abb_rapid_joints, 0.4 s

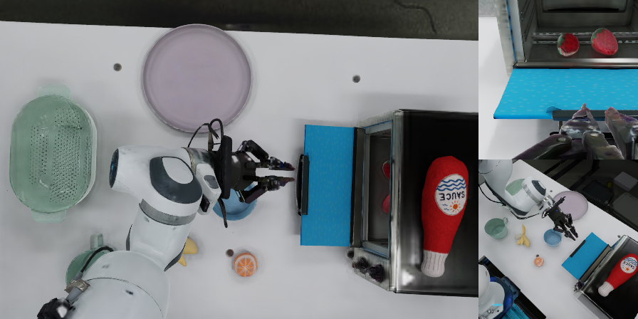R joints 40 37 -28 -122 -49 124 147, 513 -121 115, -3 -86 -51, -100 3 0, 13. Camera 497 30 1063, 5 -4 -100, 2 -100 4
MoveAbsJ [40.0,37.0,-27.8,-122.1,-49.2,124.3,146.6], vmax, fine, tool0;
g_MoveTo 13.3;

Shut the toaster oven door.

MoveAbsJ [38.4,44.5,-26.5,-118.7,-48.0,126.8,148.7], vmax, fine, tool0;
g_MoveTo 8.2;
